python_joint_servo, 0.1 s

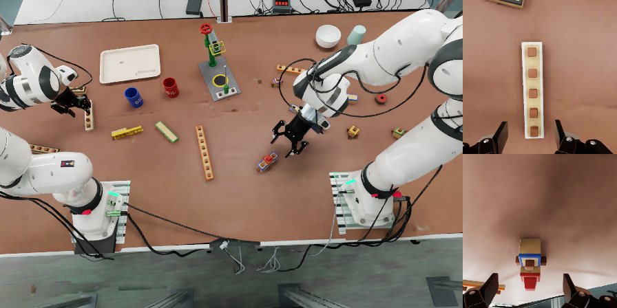R joints 22 4 20 -159 77 135 24, 159 -197 67, -44 55 -71, -79 -61 1, 80. L joints 5 -1 12 -157 1 155 4, 376 637 75, 0 0 -100, 19 -98 0, 60. Camera -257 11 1030, 39 -1 -92, -5 -100 -1
right.servo_j([0.391, 0.075, 0.341, -2.779, 1.342, 2.357, 0.426])
right.gripper.move(0.080)
left.servo_j([0.093, -0.022, 0.205, -2.746, 0.025, 2.700, 0.078])
left.gripper.move(0.060)

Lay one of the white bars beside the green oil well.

right.servo_j([0.401, 0.094, 0.350, -2.770, 1.377, 2.377, 0.401])
